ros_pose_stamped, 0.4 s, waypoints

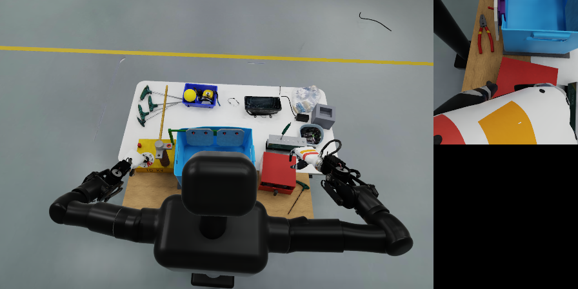R 340 -311 270, -6 60 -80, 99 11 0, 21, tips -40 129 184, -44 173 202, -47 126 145, -65 132 133, -87 137 128. L 366 395 80, 0 -1 -100, 92 -38 0, 73, tips 34 87 195, 36 190 206, 41 119 149, 61 124 139, 84 127 136. Camera -169 -10 1284, 50 2 -87, 6 -100 2
right_pose: {position: {x: 0.3400, y: -0.3109, z: 0.2699}, orientation: {x: -0.631, y: -0.707, z: -0.214, w: 0.237}}
right_gripper: {position: 0.0208}
right_thumb: {thumb_x: -0.0404, thumb_y: 0.1291, thumb_z: 0.1839}
right_index: {index_x: -0.0439, index_y: 0.1731, index_z: 0.2025}
right_middle: {middle_x: -0.0465, middle_y: 0.1257, middle_z: 0.1450}
right_ring: {ring_x: -0.0650, ring_y: 0.1317, ring_z: 0.1328}
right_little: {little_x: -0.0874, little_y: 0.1368, little_z: 0.1284}
left_pose: {position: {x: 0.3661, y: 0.3949, z: 0.0797}, orientation: {x: 0.832, y: 0.555, z: -0.001, w: 0.003}}
left_gripper: {position: 0.0735}
left_thumb: {thumb_x: 0.0341, thumb_y: 0.0874, thumb_z: 0.1946}
left_index: {index_x: 0.0360, index_y: 0.1901, index_z: 0.2056}
left_middle: {middle_x: 0.0412, middle_y: 0.1192, middle_z: 0.1492}
left_ring: {ring_x: 0.0614, ring_y: 0.1240, ring_z: 0.1394}
left_little: {little_x: 0.0842, little_y: 0.1269, little_z: 0.1365}

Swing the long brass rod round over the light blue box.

right_pose: {position: {x: 0.3399, y: -0.3110, z: 0.2700}, orientation: {x: -0.631, y: -0.707, z: -0.214, w: 0.237}}
right_gripper: {position: 0.0272}
right_thumb: {thumb_x: -0.0403, thumb_y: 0.1300, thumb_z: 0.1836}
left_pose: {position: {x: 0.3668, y: 0.3892, z: 0.0801}, orientation: {x: 0.830, y: 0.557, z: -0.001, w: 0.000}}
left_gripper: {position: 0.0796}
left_thumb: {thumb_x: 0.0342, thumb_y: 0.0877, thumb_z: 0.1947}
